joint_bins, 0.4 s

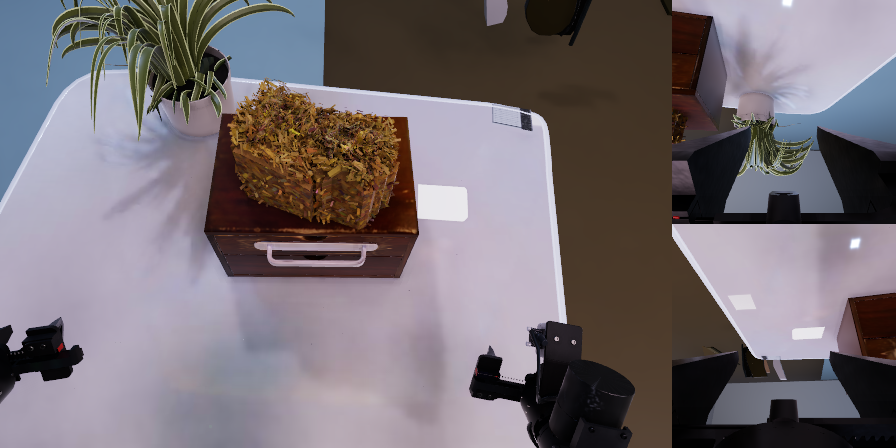R joints -9 52 14 -1 1 1, 264 -310 217, 69 -12 -72, 17 99 0, 89. L joints 15 44 35 -31 8 0, 264 316 334, 69 12 -72, -18 98 0, 56. Camera 156 -25 845, 45 -2 -89, 2 -100 3

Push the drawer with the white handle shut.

done
